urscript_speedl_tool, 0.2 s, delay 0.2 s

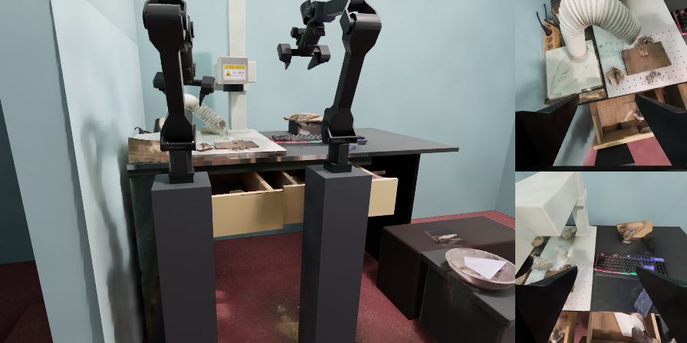R 150 -65 1218, -19 62 76, 97 0 24, 86. L -235 55 1052, -9 86 51, 100 9 3, 85. Camera 237, 0 27 96, 100 0 0

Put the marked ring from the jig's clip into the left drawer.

speedl(in_tool([0.000, 0.000, 0.000, 0.00, 0.00, 0.00]), a=5) # right
rq_move(0) # right
speedl(in_tool([0.057, -0.107, -0.196, 0.22, 0.30, -0.50]), a=5) # left
rq_move(1) # left
